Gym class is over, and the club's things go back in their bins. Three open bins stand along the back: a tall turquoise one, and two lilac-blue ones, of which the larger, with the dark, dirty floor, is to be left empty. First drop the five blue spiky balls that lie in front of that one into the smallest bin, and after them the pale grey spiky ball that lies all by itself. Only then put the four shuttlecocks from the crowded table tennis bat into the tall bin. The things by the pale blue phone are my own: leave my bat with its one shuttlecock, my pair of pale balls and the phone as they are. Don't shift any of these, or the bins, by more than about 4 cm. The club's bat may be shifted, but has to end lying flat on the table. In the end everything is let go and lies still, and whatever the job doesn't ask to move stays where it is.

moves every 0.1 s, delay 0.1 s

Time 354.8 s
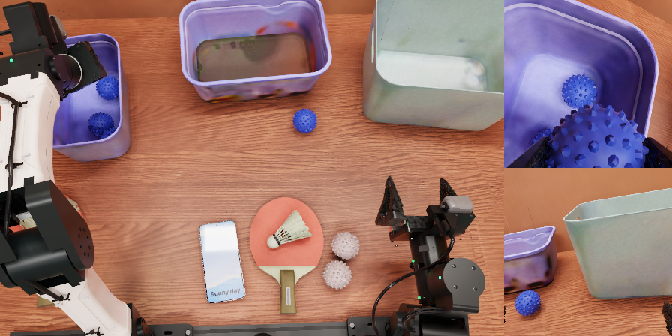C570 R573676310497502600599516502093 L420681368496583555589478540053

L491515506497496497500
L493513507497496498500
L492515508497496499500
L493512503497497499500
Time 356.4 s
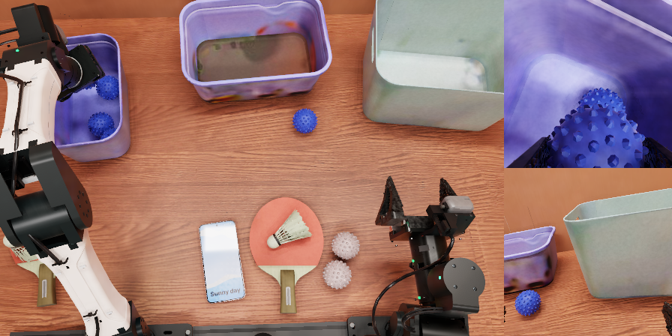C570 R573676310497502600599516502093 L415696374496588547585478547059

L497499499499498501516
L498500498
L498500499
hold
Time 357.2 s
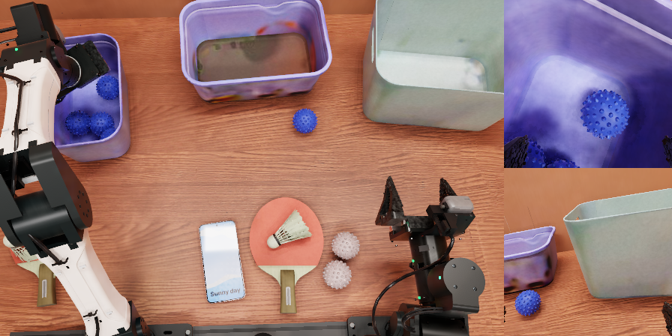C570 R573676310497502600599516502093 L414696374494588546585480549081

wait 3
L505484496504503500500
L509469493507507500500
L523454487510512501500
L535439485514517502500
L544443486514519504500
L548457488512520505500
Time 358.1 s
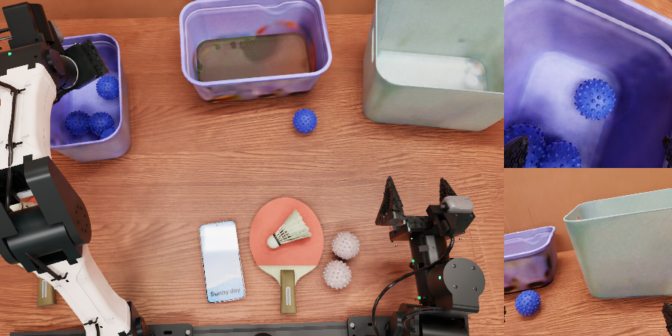C570 R573676310497502600599516502093 L416689370496586550587478544081

L555476488508521506500
L554487487506520506500
L552490486506519506500
L551488486507518507500
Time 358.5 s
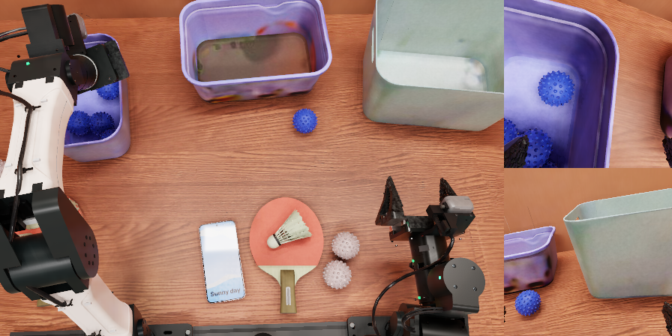C570 R573676310497502600599516502093 L431679367501581559595480525081

L550490485507517507500
L549493485507516507500
L547498485506516507500
L546501484506515507500
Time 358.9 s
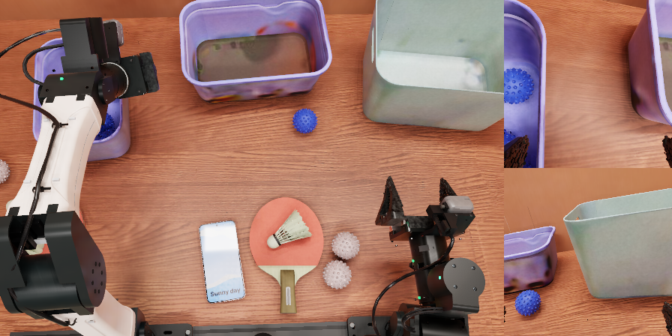C570 R573676310497502600599516502093 L445678365507578563598483510081

L545503484506515507500
L544505484506515507500
L543506484506514506500
L543507484506514506500
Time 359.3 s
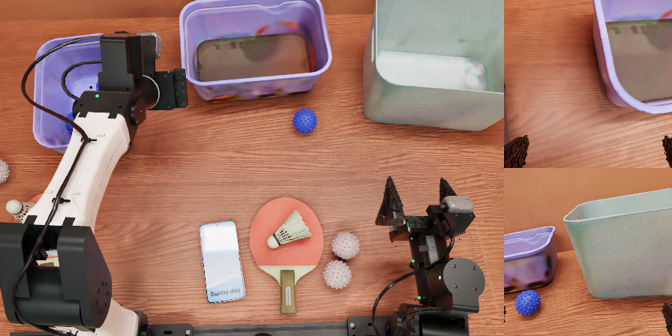C570 R573676310497502600599516502093 L459681362512575565599488495081

L543508483506514505500
L542508483506514505500
L541509483506514505500
L541509484506514505500
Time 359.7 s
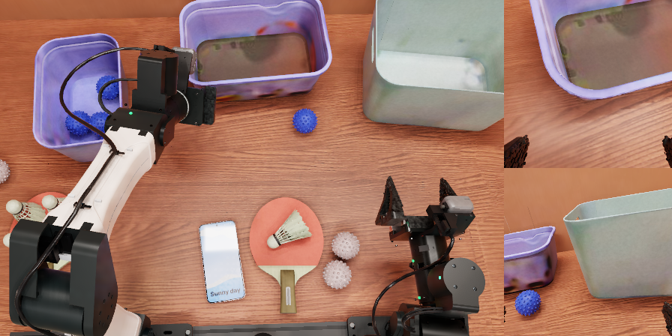C570 R573676310497502600599516502093 L472686359518573566598492482081

L541510484506514505500
L541512484506514505500
L541515483505514505500
L541519483505514505500
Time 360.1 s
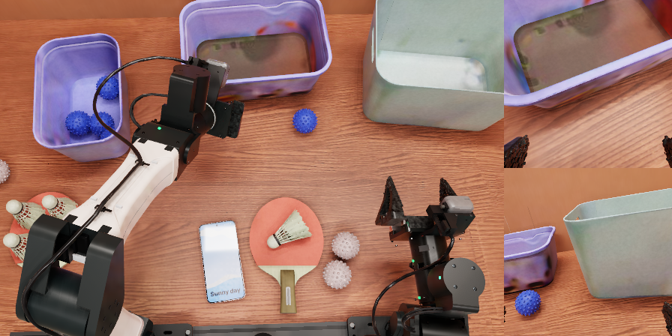C570 R573676310497502600599516502093 L487689356526568569594497467081

L540524483504514506500
L539527482503514506500
L539527483503515507500
L539525483504515506500
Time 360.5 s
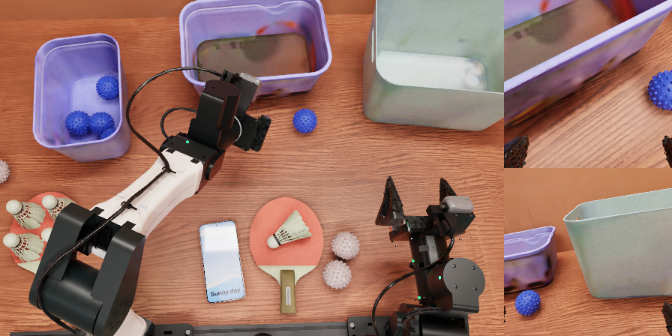C570 R573676310497502600599516502093 L501694353533564569589502455081

L537523483504514506500
L532522483503512506500
L526519485503510505500
L516514488502507504500
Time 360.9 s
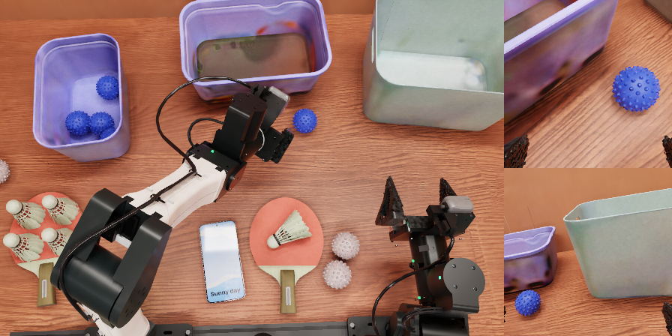C570 R573676310497502600599516502093 L512699351540563567583507444081

L513512488502507504500
L513511488502507503500
L515512488502507503500
L513513487501506503500
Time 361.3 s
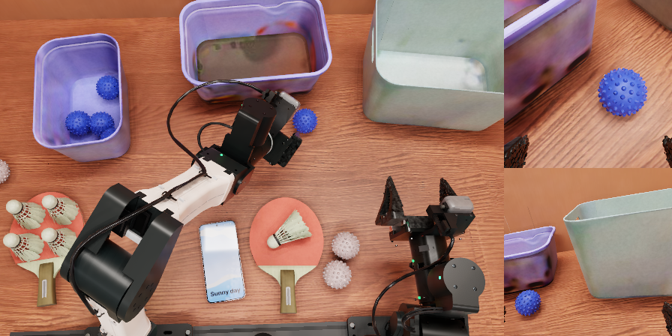C570 R573676310497502600599516502093 L517701351542561567580510441081

L512512488501506503500
L511510489501506503500
L511509489501506503500
L512508489502506503500
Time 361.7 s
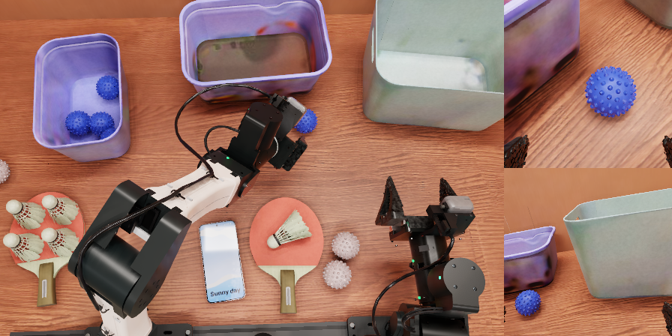C570 R573676310497502600599516502093 L519703349543562566578511438081

L510505491502505502500
L507504491501504502500
L505503492501503502500
L505503493501503501500
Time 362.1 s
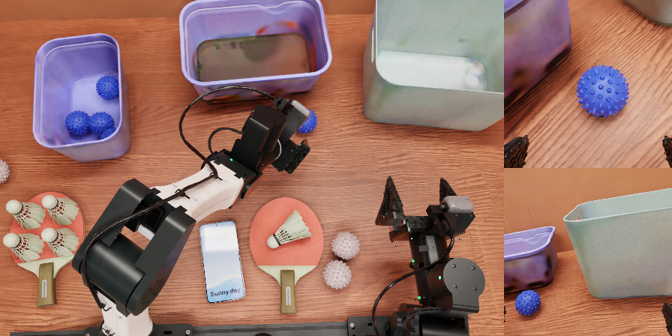C570 R573676310497502600599516502093 L521704349544562565577512437081

L505502493501503501500
L504503493501503501500
L503503493501503501500
L501504494
L500502496
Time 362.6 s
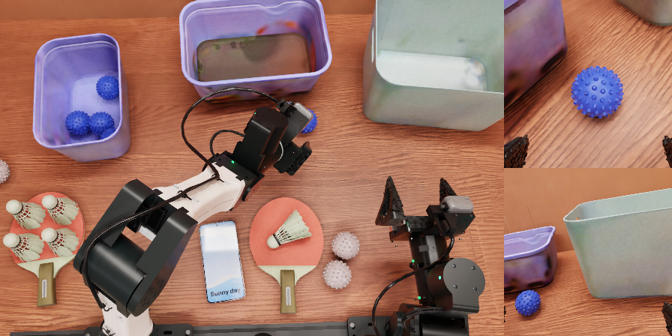C570 R573676310497502600599516502093 L522704348545561565575513435081

L500500498
hold
hold
L501498500
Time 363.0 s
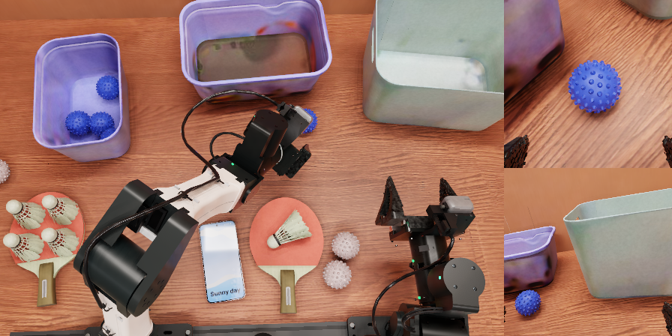C570 R573676310497502600599516502093 L522705347545562565575514435081

L500497500
L500498500
L500498500
L500498500
L500498500
L500498500
L501498500
L500497501
L501497501
L500497501
L500497501
L500498501
L507506510
L514515519
L519521526
L518527524
L515524520
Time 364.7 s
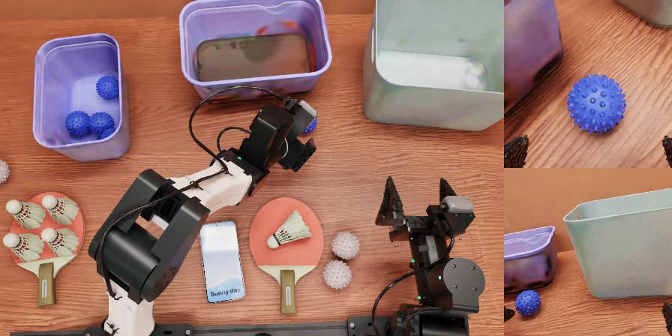C570 R573676310497502600599516502093 L525707351545560565575514435081

L511515514
L510513512
L510513512
L510514512
